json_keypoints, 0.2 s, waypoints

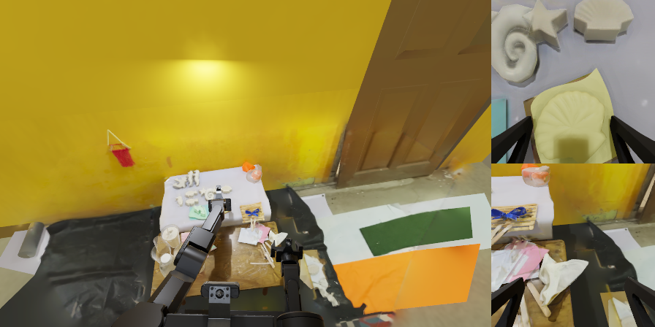R 448 -242 115, 93 -1 -36, 0 -100 1, 99. L 688 94 78, 57 6 -82, 10 -100 0, 76. Camera -98 -68 1204, 71 2 -71, 1 -100 -1
{"right": {"points": [335.9, -241.3, 157.6, 448.2, -182.9, 113.9, 447.7, -301.9, 115.5]}, "left": {"points": [620.2, 87.5, 176.0, 693.1, 46.7, 77.4, 683.9, 142.1, 77.7]}}

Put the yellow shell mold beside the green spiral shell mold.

{"left": {"points": [619.9, 87.5, 190.0, 692.5, 49.9, 91.3, 683.9, 139.2, 91.7]}}
